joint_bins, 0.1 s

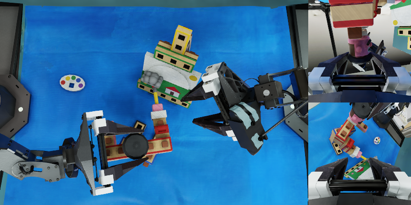R joints 9 -21 36 -5 24 -35, -50 -74 226, -8 77 -63, 71 49 51, 52. L joints -34 -7 36 98 42 67, -124 42 236, 17 -95 -26, 99 16 5, 49. Camera -163 15 770, 23 -1 -97, 0 -100 1

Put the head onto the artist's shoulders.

128 128 128 128 128 128 208 128 128 128 128 128 128 24
